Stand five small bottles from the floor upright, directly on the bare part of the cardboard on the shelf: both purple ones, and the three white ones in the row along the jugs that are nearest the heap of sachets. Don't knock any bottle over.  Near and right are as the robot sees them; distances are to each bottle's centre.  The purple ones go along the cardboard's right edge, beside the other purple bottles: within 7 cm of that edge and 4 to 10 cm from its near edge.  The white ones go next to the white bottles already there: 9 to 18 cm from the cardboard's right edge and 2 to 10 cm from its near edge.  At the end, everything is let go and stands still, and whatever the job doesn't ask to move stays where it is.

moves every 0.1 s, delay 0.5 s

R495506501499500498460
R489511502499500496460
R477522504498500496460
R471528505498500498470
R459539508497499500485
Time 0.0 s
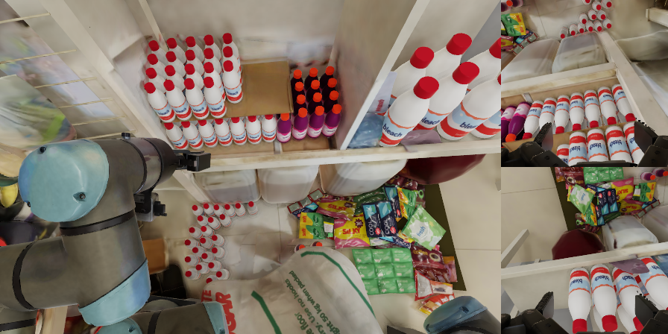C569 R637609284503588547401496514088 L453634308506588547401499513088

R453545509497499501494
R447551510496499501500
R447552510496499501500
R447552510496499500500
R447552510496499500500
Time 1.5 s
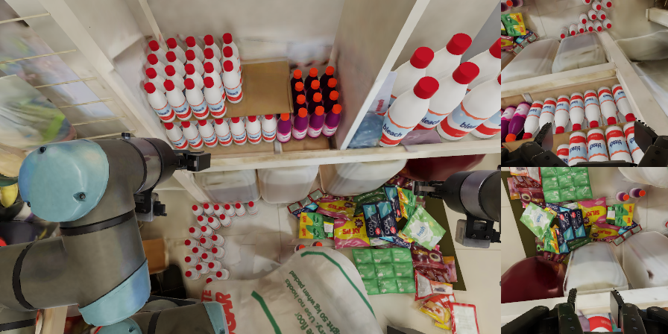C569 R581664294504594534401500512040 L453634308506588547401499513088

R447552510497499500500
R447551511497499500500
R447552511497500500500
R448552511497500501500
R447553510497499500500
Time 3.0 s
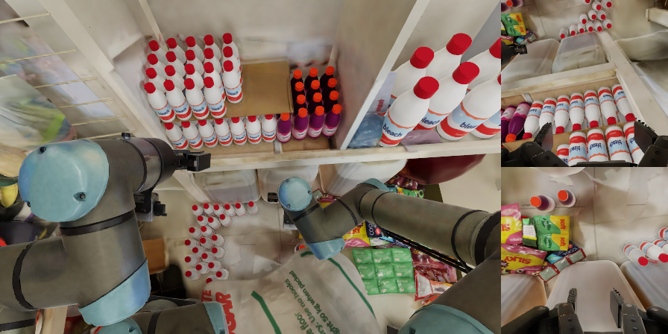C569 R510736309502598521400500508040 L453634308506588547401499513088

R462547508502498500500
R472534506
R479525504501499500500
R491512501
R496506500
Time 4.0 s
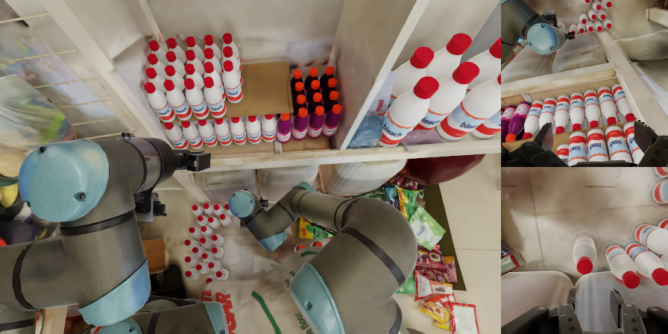C569 R478774316501597524400500504040 L453634308506588547401499513088

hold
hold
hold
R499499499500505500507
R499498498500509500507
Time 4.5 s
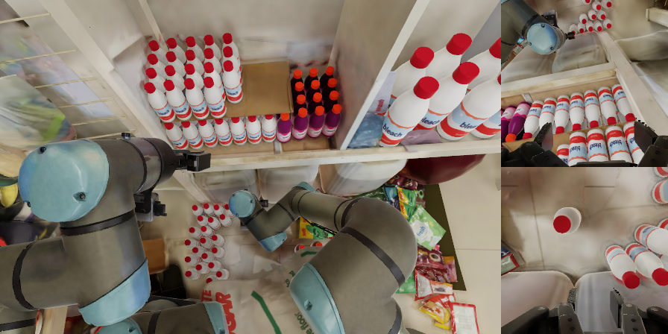C569 R478774316501597524400500504040 L453634308506588547401499513088

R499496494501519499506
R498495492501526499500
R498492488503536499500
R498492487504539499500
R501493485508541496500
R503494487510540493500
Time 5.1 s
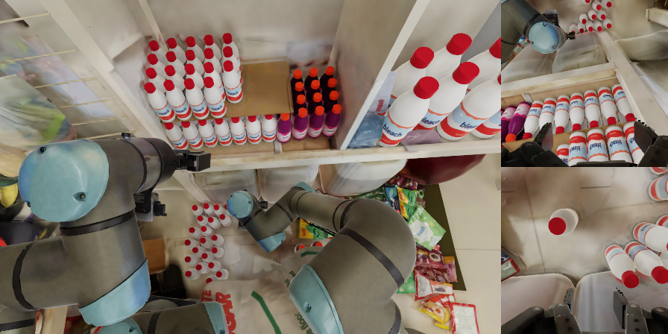C569 R478774315503597524401500512047 L453634308506588547401499513088

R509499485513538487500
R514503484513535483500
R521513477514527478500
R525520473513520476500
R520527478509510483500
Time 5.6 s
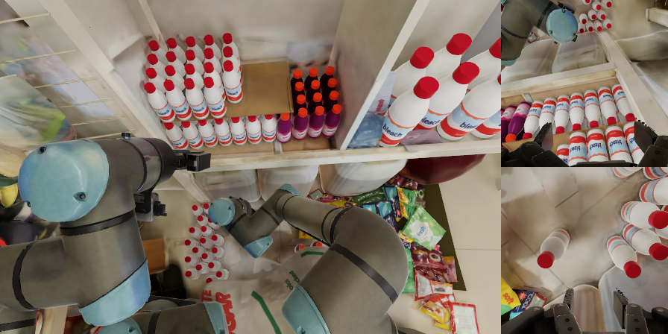C569 R478772309521595524423501564047 L453634308506588547401499513088

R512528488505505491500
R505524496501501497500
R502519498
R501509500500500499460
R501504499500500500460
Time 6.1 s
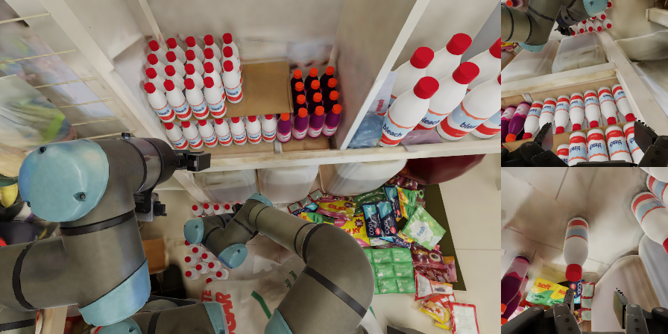C569 R486777300558577526459501591047 L453634308506588547401499513088

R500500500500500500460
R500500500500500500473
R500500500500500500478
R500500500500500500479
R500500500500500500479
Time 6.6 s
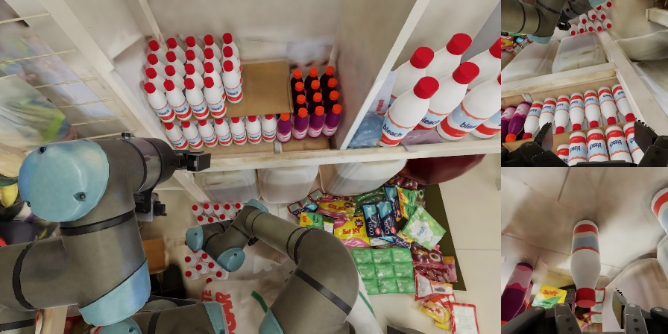C569 R488785298563573526461500592036 L453634308506588547401499513088

hold
hold
R500493500
R500486501
R500470504
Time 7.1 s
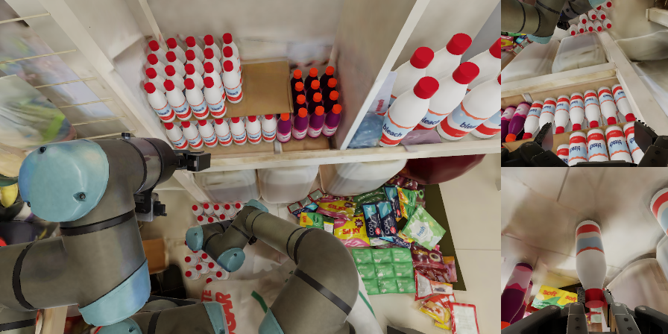C569 R488785298563573526462500592022 L453634308506588547401499513088

R499460508500499500490
R501444513500497500490
R501435517500496500490
R503428517500495500490
R503427517500494500490
R506427514500492500490
R506426513500490501490
R509426509500487501490
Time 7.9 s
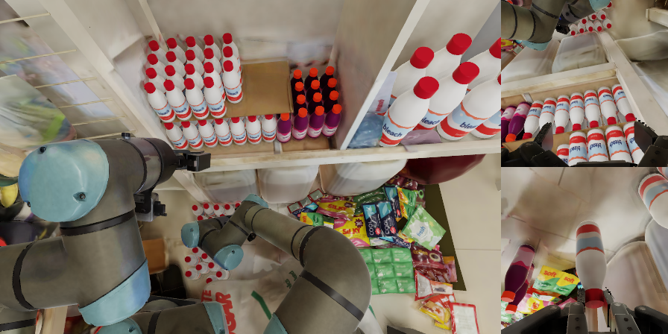C569 R488770300563573527459501591021 L453634308506588547401499513088

R510426507500485501490
R513426504501482500490
R513426503501481500490
R515427502500480500490
R514427503500480500490
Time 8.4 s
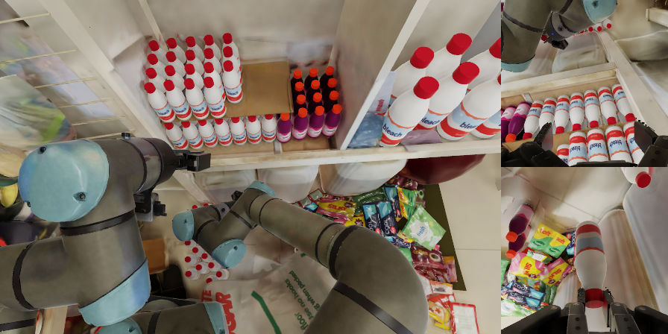C569 R490737306559573535448501586021 L453634308506588547401499513088

R515427505500479500490
R514427506501478500490
R513427509500478500490
R511428511500478500490
R508429518500477500490
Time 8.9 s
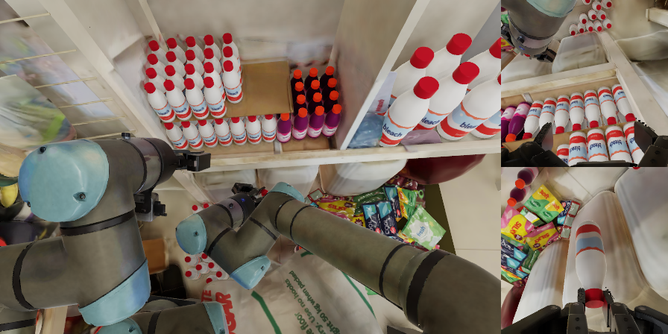C569 R495704308546573550426500567021 L453634308506588547401499513088

R506430522500477500490
R499433530500477500490
R492435534500477500490
R480442541501477501490
R473447543501478501490
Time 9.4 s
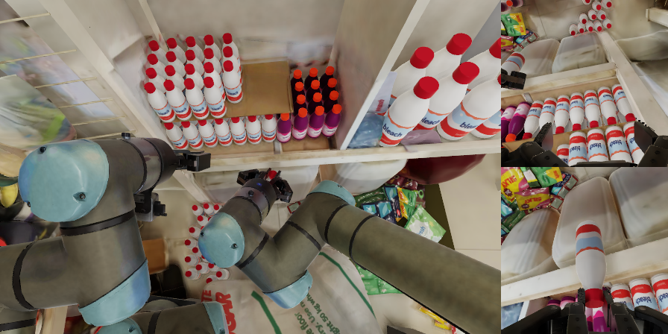C569 R500672311526573563407501537021 L453634308506588547401499513088

R465456546500481501490
R463464547500483500490
R469476544500488500490
R477484540500491499490
R488493530500496499490
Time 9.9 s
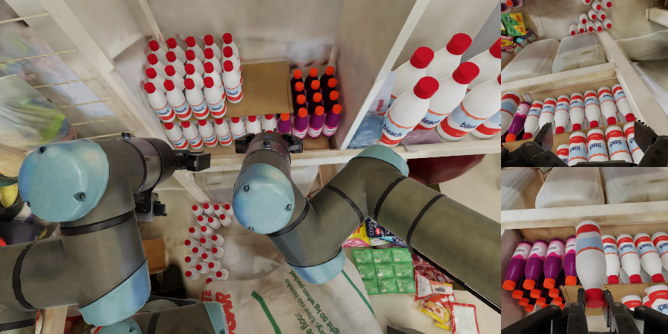C569 R496643326501573568400500501021 L453634308506588547401499513088

R493497524
R499500512
R500499506
hold
hold
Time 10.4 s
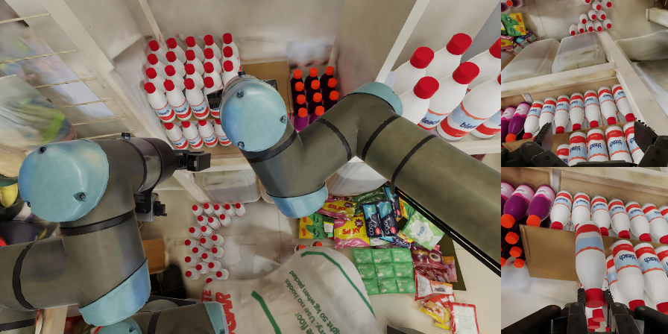C569 R482630345486573566402500479021 L453634308506588547401499513088

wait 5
R500501504
R499503508
R498507512
R498511513
R498510510
R499509506
R499505502
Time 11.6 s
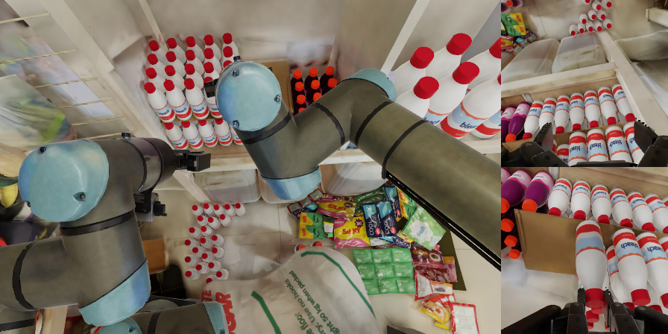C569 R481630351486573567402501479021 L453634308506588547401499513088

R500503501
R500503500
R500503500
R500503500
R500502500
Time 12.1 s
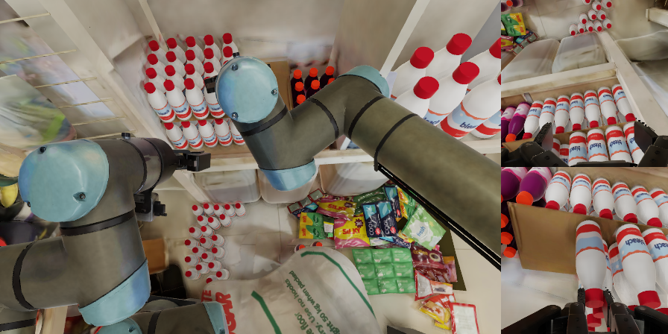C569 R481633355486573567402501479021 L453634308506588547401499513088

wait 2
R500501500500499500514
R500501499500499500513
R500501499500499500513
R500499500500500500505
R500498500
R500498500
hold
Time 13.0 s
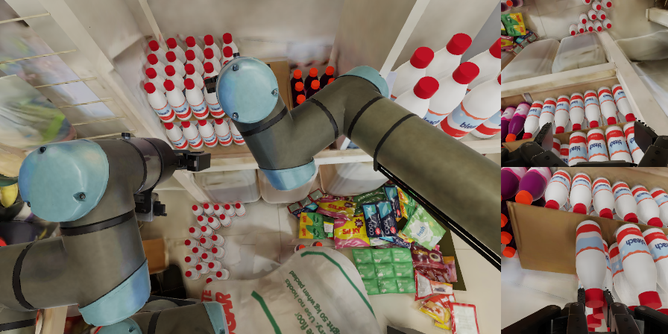C569 R481633355485573567402501478025 L453634308506588547401499513088

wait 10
R500493499
R500486498
R504486487499500500500
R507491475497500500500
R515516462495500499500
R520537459493500498500
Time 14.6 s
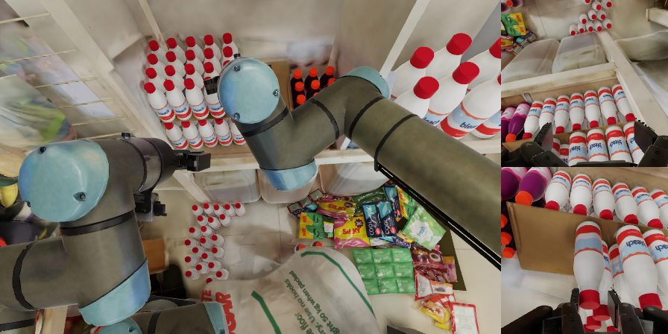C569 R481633355485573567403501478034 L453634308506588547401499513088

R522555457492501498500
R519557458491501498500
R513560459491502499500
R509561459492502498500
R502563460492503498500
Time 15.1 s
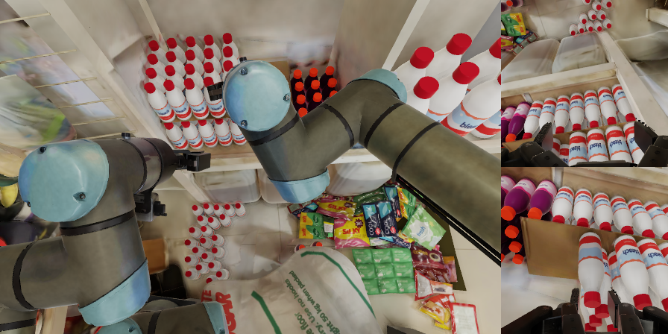C569 R485632346486576564402500478034 L453634308506588547401499513088

R499564461491503498500
R493568466491504499500
R490569469491504499500
R485571476491504498500
R483571480491503498500
